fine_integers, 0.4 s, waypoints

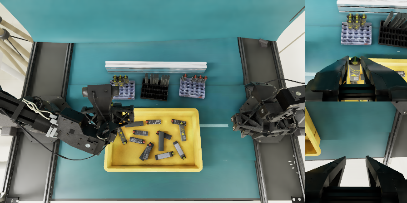R -87 -302 185, -28 3 -96, -8 -100 -1, 31. L 13 153 209, 68 4 -73, 4 -100 -1, 18. Camera -158 24 806, 29 -1 -96, 0 -100 1
-8709,-30236,18473,-30886,1289,4386,3136,1350,15338,20876,-28986,-506,-11387,1837

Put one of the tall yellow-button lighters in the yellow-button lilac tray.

-8712,-30237,18462,-30888,1287,4388,3196,3208,17362,18924,-28500,-767,-12328,552
